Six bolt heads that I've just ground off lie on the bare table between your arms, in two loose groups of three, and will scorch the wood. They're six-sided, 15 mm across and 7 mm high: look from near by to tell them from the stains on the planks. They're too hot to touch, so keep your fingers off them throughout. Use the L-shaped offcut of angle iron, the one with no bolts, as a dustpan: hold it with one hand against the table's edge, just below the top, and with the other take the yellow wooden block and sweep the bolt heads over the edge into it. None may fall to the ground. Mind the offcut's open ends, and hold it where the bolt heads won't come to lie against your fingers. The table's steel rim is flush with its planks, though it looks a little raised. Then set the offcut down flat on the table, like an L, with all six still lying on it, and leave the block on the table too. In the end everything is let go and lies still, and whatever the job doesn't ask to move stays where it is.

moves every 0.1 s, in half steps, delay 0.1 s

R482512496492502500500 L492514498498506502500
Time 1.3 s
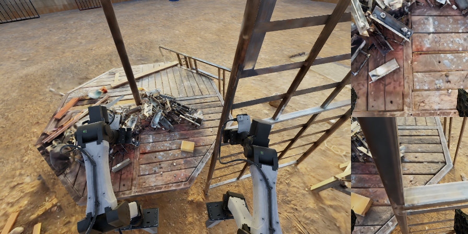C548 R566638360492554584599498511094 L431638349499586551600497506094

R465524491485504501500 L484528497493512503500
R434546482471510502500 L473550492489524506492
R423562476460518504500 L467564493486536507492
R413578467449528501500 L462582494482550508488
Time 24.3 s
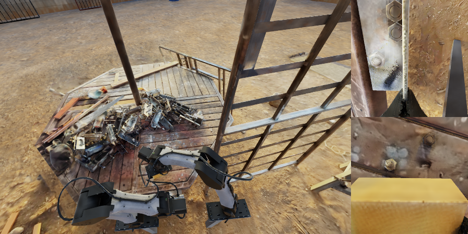C548 R470705337492599511590503543085 L479717300495594535513535407003

R416508609520454502490
R427514605518458500490
R455522588515464497490
R473526580513470497490
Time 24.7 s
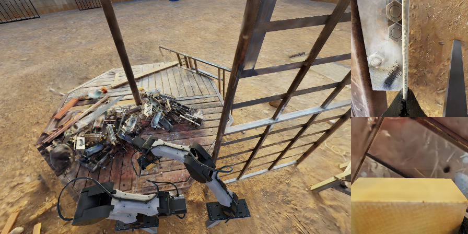C548 R456703351485598516578502562085 L479717300495594535513535407003

R495534550509482496490
R502540527505490497490
R509546506503494497490
R515552495
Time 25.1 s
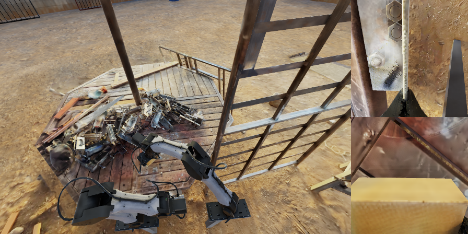C548 R456705356486598516572499570085 L479717300495594535513535407003

R521538488502500498490
R515512485503500505490
R519496479505502505490
R524496472501502504490
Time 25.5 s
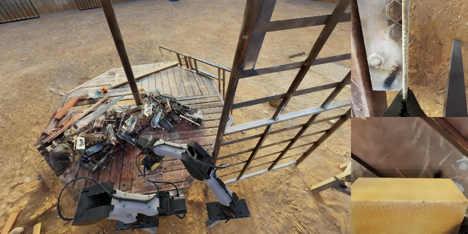C548 R463712352491599513571497570085 L479717300495594535513535407003

R523496468501502504490
R522496466501502504490
R522496464501502504490
R520496463501504504490
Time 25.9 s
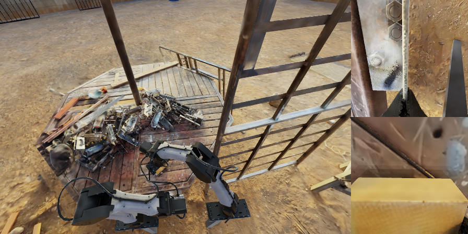C548 R470712345495599511570496571085 L479717300495594535513535407003

R520496463501504506490
R522498464499506506490
R524496466499514506490 L500500502
R526498467499524506490
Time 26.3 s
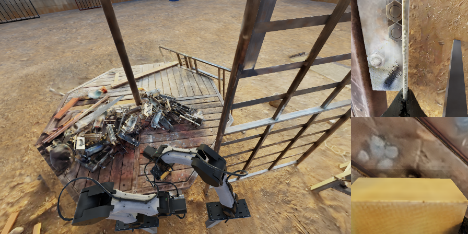C548 R478712338497600509570495572085 L479717300495594535513535407003

R526498467499546504490 L499500504
R527498467499564504490 L499500506
R524498464499576506490 L499500506
R524500462499582506490 L501500504
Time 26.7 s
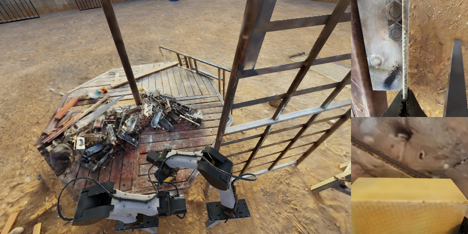C548 R484712331500600507581496558085 L479717300495594535512535407003

R520500461497580503490 L501500504
R516500463497578503490 L501500504
R510502463499560504490 L501500504
R508502461500542502490 L501500504
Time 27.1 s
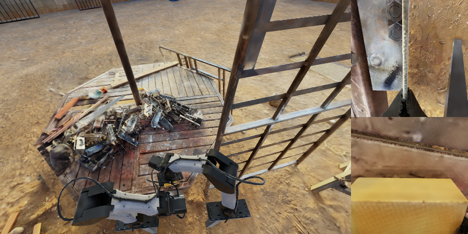C548 R489712325502600505596496528085 L478717300495594535512535407003

R504502464500526502490
R500500469499518504490
R501500484500514502490 L503500497
R497500493502512502490 L504500493
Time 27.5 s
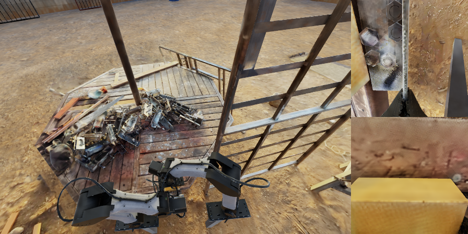C548 R491712319503600505598496518085 L478717301494594535512535407003

R497502497502510502490 L503500495
R496502499502508502490 L503500495
R496502499500506502490 L503500495
R496502499502506502490 L503500497
